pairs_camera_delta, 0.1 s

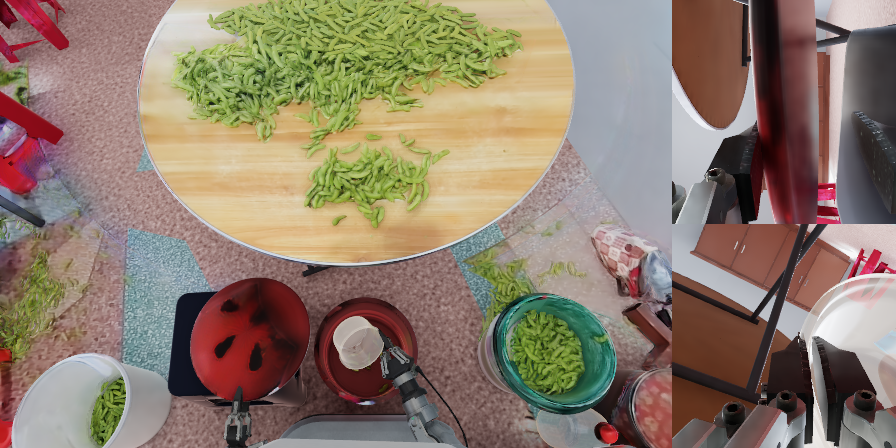R 116 294 1132, -44 -77 46, -73 61 31, 8. L -236 422 1056, 3 -93 37, 15 37 92, 42. Camera 880, -6 -38 -92

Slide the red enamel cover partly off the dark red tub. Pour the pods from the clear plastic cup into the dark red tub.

R: position x=-3 y=-1 z=-1 rotation rx=+0.1 ry=-0.9 rz=-0.4 grip=-8 | L: position x=-2 y=+0 z=+0 rotation rx=+0.0 ry=-0.1 rz=-0.2 grip=-17
